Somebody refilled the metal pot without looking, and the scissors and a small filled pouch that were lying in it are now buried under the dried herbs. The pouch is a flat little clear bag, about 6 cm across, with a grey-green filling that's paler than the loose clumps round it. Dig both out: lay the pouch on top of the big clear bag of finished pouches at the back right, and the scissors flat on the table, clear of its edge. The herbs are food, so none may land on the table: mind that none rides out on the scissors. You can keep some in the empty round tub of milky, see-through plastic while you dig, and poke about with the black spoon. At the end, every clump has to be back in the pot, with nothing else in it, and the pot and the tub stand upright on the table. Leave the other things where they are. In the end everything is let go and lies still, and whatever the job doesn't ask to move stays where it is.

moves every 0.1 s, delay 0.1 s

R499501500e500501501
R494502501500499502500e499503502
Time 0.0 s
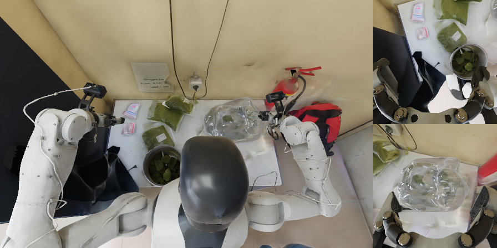C566 R598706363477560577596501528121e644711257 L423673334510585552598502479120e410635223

R487503503500498505500e498507505
R480504504500496507500e496510508
R473505505500494509500e494513511
R465506505500493511500e492515514
R456505505499492512500e490516518
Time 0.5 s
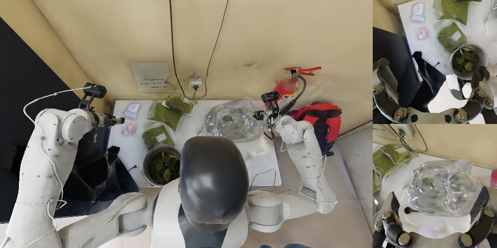C566 R587709365464556574593513535121e641715262 L423673334510585552598502479120e410635223

R447502504499490513500e488516523
R439498503500488513500e485516527
R430496500500486513500e483514530
R422492495499484513500e480511534
R416489489499483512500e477508538
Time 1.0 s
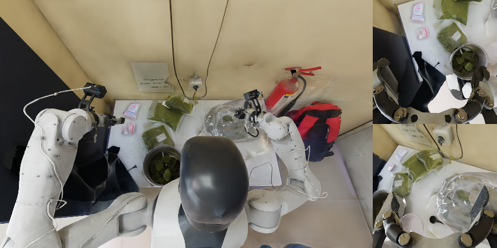C566 R555709366437546562577534554121e634722275 L423673334510585552598502479120e410635223

R410486482500481510500e474503540
R406485472500479508500e472497542
R406485464500479506500e470491543
R407487456500479503500e468485543
R410493447501478500500e465478542
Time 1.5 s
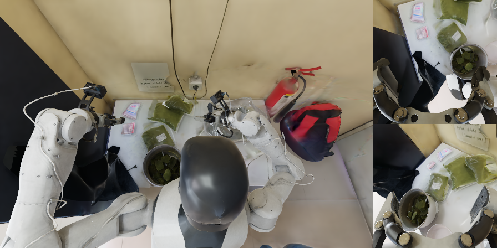C566 R508703351414537535549543576121e620720294 L423673334510585552598502479120e410635223

R417499440502478497500e464473539
R425509437502479493500e463467536
R434518436503481490500e462462532
R446528438504483488500e463458526
R458537442505485486500e464456521
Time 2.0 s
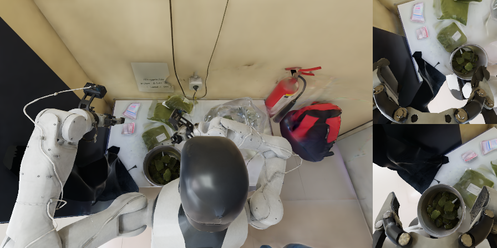C566 R472709320412546505524537590121e602705311 L423673334510585552598502479120e410635223

R469545450506487484500e464455516
R480551458507490482500e465455511
R491554469508492482500e466456506
R500555480509494482500e469458501
R508553491510496483500e472460497
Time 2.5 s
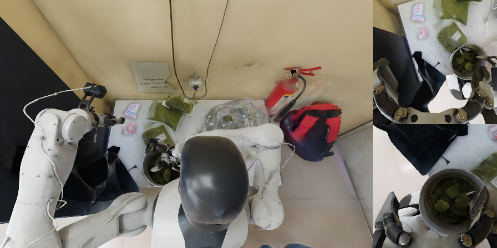C566 R463734300429570497516521596121e586684316 L423673334510585552598502479120e410635223

R513549499510498484500e474463495
R517543507509499485500e477467493
R519537511509500487500e480472492
R518529514508501489500e483477492
R516523513507501491500e486482493
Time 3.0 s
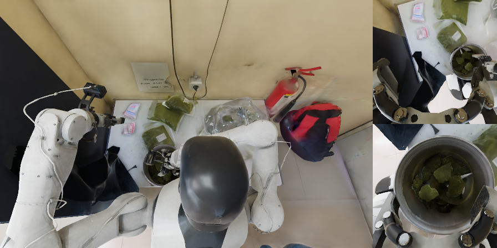C566 R472755302448585507518503598121e575670314 L423673334510585552598502479120e410635223

R512515511505501494500e490487495
R507508508503501496500e495492497
R502503504e498497498
R500500502
hold
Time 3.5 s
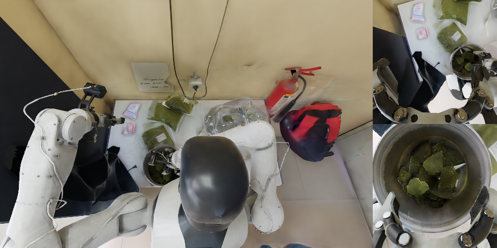C566 R475759305453588511518497598121e572665313 L423673334510585552598502479120e410635223

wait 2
R501501503500501499500
R501502503500502498500
R501504506499504495485
R501505507498505493485
R500504510498506492475
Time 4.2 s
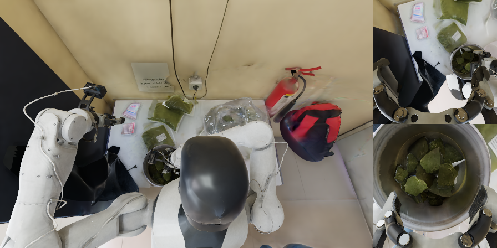C566 R476761307460591512523498597108e569665312 L423673334510585552598502479120e410635223

R501505511498507491483
R500506512498508490476
R500506511498508490484
R500511510498506492480
R501515509499505493487
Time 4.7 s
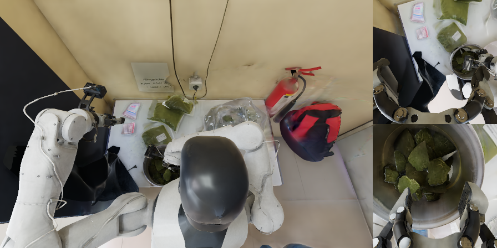C566 R477764313477597512535497594075e561666311 L423673334510585552598502479120e410635223

R501521505499503495492
R500523502499502498500
R501519500
R500514500
R499507500e501511504
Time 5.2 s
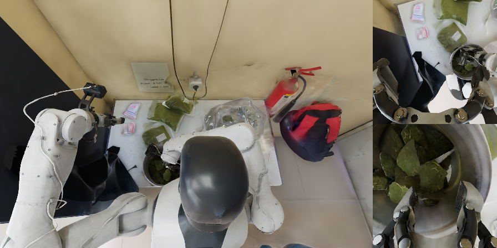C566 R477773314482598511538496592067e556670312 L423673334510585552598502479120e410635223

R500503500e502508503
hold
hold
hold
R500503500
R500506500
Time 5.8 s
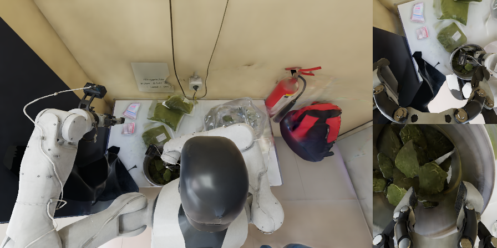C566 R477774314482598511538496593067e556673313 L423673334510585552598502479120e410635223

R500507500
R500507500
R500507500
R501508500e501511503
R500508500e502512504
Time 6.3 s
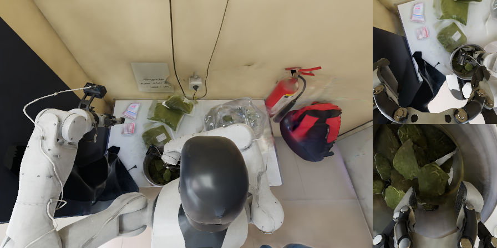C566 R477777314482598512538496593067e556675313 L423673334510585552598502479120e410635223

R500508498
R500507499
R501507500
R501507501
R500508500
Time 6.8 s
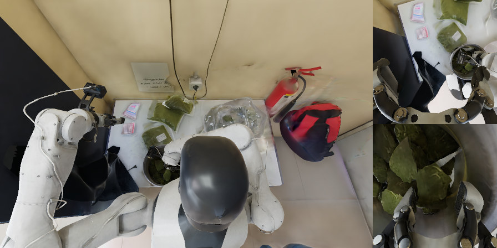C566 R478780314482598511538496592067e556679314 L423673334510585552598502479120e410635223

R500508500e501511503
R500508499e501512503
R500504499499500500460
R500501500500500500460
R500500501500500500460
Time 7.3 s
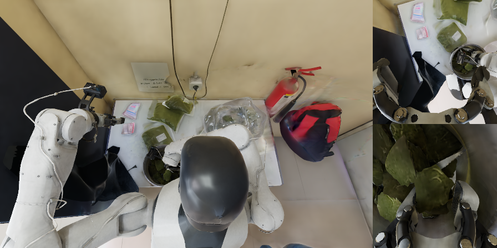C566 R478783313482598511538496593037e557682315 L423673334510585552598502479120e410635223

R500500501500500500464
R500500500500500500466
R500500500500500500466
R500500500500500500466
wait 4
R500494500
R500488500
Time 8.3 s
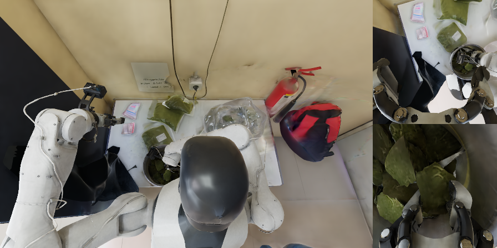C566 R478782314482598511538496593036e556681315 L423673334510585552598502479120e410635223

R495479496500497500490
R492475491500495500490
R482479482500489501490
R475486474499484502490
R470494470499482502490e480507495
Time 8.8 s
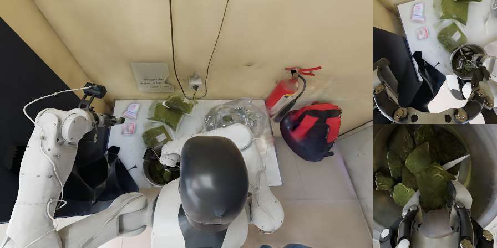C566 R472773307480598507524498597036e554677313 L423673334510585552598502479120e410635223

R468500470499481502490e477513494
R473509472498484502490
R479514479499488501490
R489514489500494500490
R495513494e496518501
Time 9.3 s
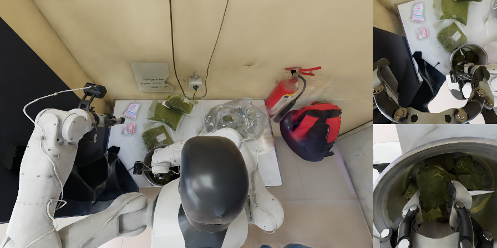C566 R460777296477597501500499600036e545682311 L423673334510585552598502479120e410635223

R499508498e501515503
R499503497
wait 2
R500503500
R500506500
R500508500
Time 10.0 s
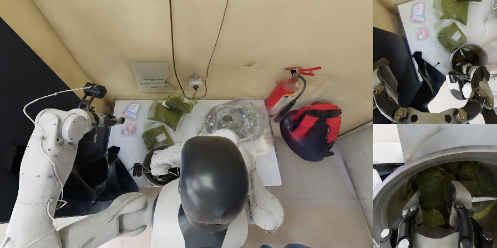C566 R460779296477597501500499600036e545687312 L423673334510585552598502479120e410635223

R500507500e503514503
R500507499e504516503
R500507497
R500507499
R500508501
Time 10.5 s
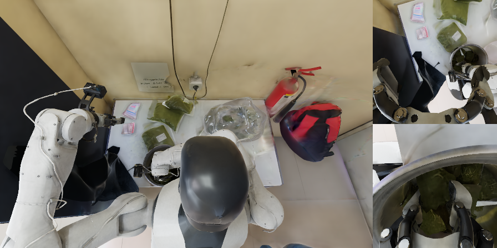C566 R460783296477597501500499600036e545692312 L423673334510585552598502479120e410635223

R500508500e502514501
R500508499e503516501
R500508498
R500500500
R500500500
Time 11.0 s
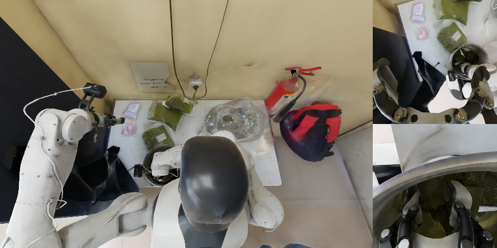C566 R459785296476597501500499600035e546695312 L423673334510585552598502479120e410635223

hold
hold
R500501499500500501514
R500501499500500501512
R501501499500500500510
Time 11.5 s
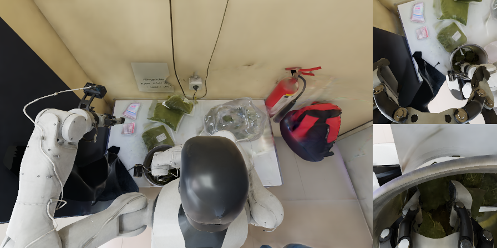C566 R459785296476597501500499600044e545695312 L423673334510585552598502479120e410635223

hold
hold
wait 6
R500493500
R500487500
R500475502500501500500
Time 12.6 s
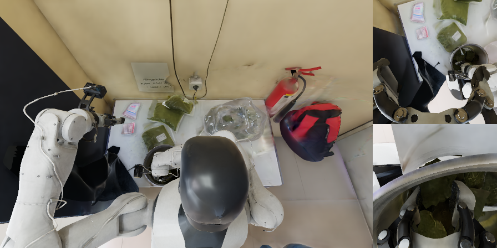C566 R459783296476597501500499600046e547695313 L423673334510585552598502479120e410635223

R500467502500503501500
R501469507500510502500e512495505
R504476510500516503500e513500505
R506487513499523504500
R508494515499527504500
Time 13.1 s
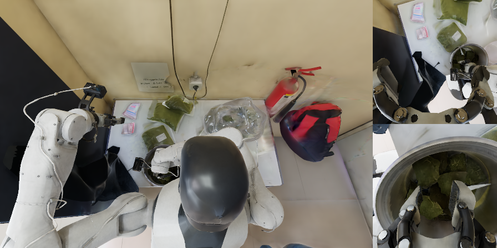C566 R462772301475596508524499597046e551692315 L423673334510585552598502479120e410635223

R509498516499529503495
R509499515499529503495
R509498516499529504494
R509499516499529504500
R509498518500529504500e486431489
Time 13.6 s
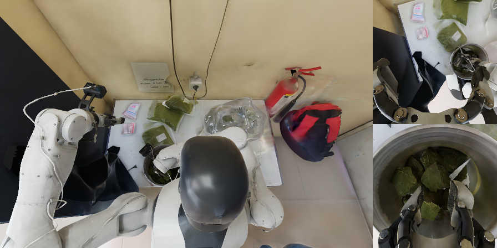C566 R466772308476595517568504573039e555692315 L423673334510585552598502479120e410635223

R513497527503535503500e480426483
R516499533504538502500e482440482
R518501535504540502500e484457485
R516502532505533501500e486470487
R513503526504525500500e488479489
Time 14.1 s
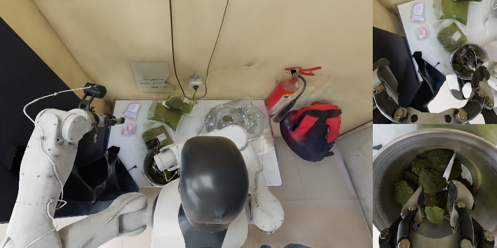C566 R470773315481595526591508540039e551677312 L423673334510585552598502479120e410635223

R507501514503512499500
R500499504
R497499500
R498499500
R498499500
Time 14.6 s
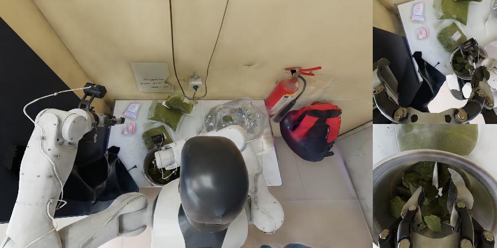C566 R472773319485594530595506530039e548672310 L423673334510585552598502479120e410635223

R498499499
R498499499
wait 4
R499502501500500501490
R499505501500500502490
R500507502500500501493e494491494
R501508502499500501500e492489493
R502507504
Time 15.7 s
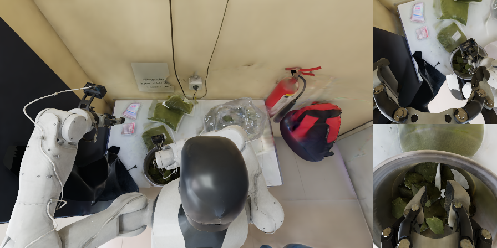C566 R470775319482594530595509531029e547672309 L423673334510585552598502479120e410635223

R502507504500501501500
R500507502
R500508501e497501499
R500505501e497499498
R501505500
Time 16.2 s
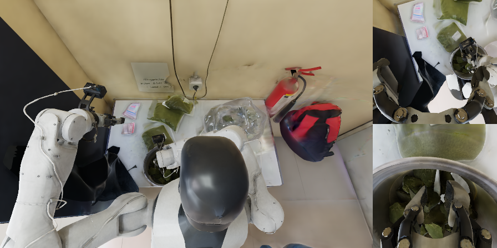C566 R470778320481594530595510530029e546671309 L423673334510585552598502479120e410635223

R500506501
R500508500
R500509499
R500508499
R500508499
